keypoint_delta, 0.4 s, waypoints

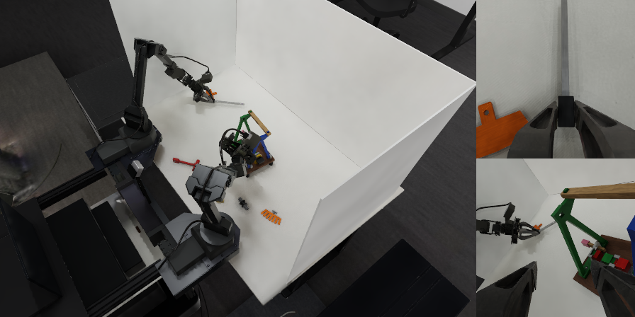R 1 997 812, 3 31 95, 81 55 -21, 54. L -141 1191 1230, 67 74 -8, -11 -1 -99, 15. Camera 1231, 0 81 58, 100 0 0

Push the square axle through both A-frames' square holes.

R500500500496498501503503499 L499492503506498518502497488
